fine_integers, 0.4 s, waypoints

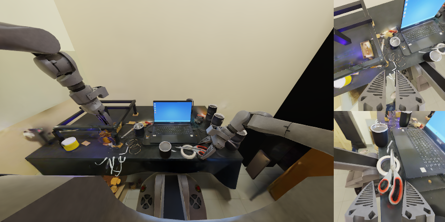R 203 -211 34, 7 52 -85, 99 -13 0, 104. L 218 376 261, 24 -9 -97, -38 -93 0, 33. Base. Camera -236 26 613, 86 0 -51, 0 -100 -1
20348,-21126,3424,-20472,-17880,-5839,10388,21805,37612,26149,30129,-5870,3903,3276,0,0,0

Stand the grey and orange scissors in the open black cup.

20338,-21107,2287,-20472,-17880,-5839,10386,21795,37633,26147,30132,-5871,3897,3342,-5,7,0
